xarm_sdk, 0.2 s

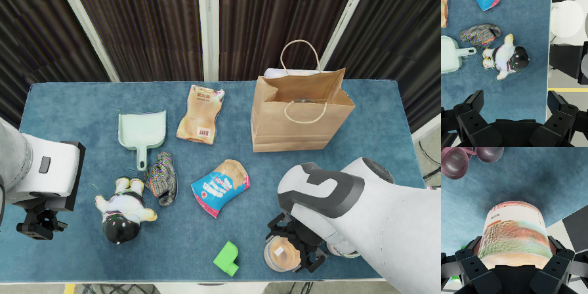R 269 -173 43, -40 41 -82, -73 -68 2, 80. L 330 248 317, 0 0 -100, -100 0 0, 85. Camera 213 -29 866, 38 2 -93, 3 -100 -1
right.set_servo_cartesian([269.3, -173.2, 42.6, 178.5, 35.1, -47.9])
right.set_gripper_position(803)
left.set_servo_cartesian([330.3, 247.7, 316.5, 179.8, 0.3, -90.0])
left.set_gripper_position(849)

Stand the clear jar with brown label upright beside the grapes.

right.set_servo_cartesian([276.8, -173.5, 40.0, 180.1, 34.5, -47.4])
right.set_gripper_position(401)
